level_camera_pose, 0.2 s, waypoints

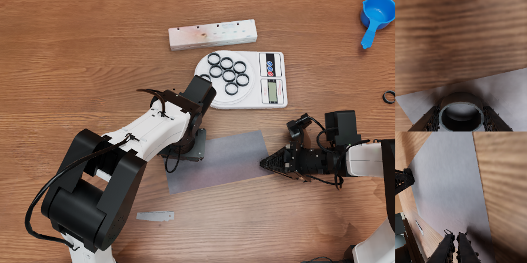R 137 887 234, -84 53 10, 53 85 -7, 0. L -47 883 257, -1 100 -2, 100 1 -9, 30. Camera 901, -1 94 33, 100 1 0
R534722308416553510553585493000 L488721314499600498600501491030

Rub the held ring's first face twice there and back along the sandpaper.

R539727307421560510559580489000 L487720314498600498600502491000
